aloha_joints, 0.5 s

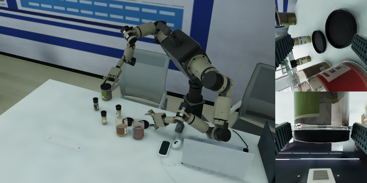R joints 29 102 64 89 143 87 18, 529 -231 107, 65 68 -34, -72 69 0, 74. L joints 26 56 101 108 98 80 125, 373 239 82, 30 -79 -53, -20 49 -85, 76. Camera 927 1531 1276, -29 -77 -56, -94 35 0
[0.462, 0.984, 1.765, 1.882, 1.703, 1.398, 2.187, 1.00, 0.514, 1.772, 1.126, 1.550, 2.497, 1.526, 0.315, 0.98]

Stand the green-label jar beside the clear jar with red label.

[0.462, 0.984, 1.765, 1.882, 1.703, 1.398, 2.187, 1.00, 0.510, 1.775, 1.131, 1.538, 2.501, 1.515, 0.317, 0.95]
